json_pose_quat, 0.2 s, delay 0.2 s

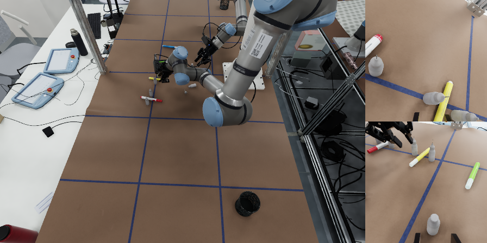R 319 -65 55, 67 23 -71, 33 -94 0, 47. L 563 109 65, 46 -27 -84, 22 -89 41, 39. Camera 383 1114 1006, 2 -57 -82, -100 -3 0
{"right": {"position": [0.319, -0.065, 0.055], "rotation": [0.064, -0.911, -0.153, -0.376], "gripper": 0.047}, "left": {"position": [0.563, 0.109, 0.065], "rotation": [0.180, 0.947, 0.158, 0.215], "gripper": 0.039}}

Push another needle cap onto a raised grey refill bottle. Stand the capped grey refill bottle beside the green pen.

{"left": {"position": [0.510, 0.127, 0.052], "rotation": [0.153, 0.898, 0.396, 0.112], "gripper": 0.040}}
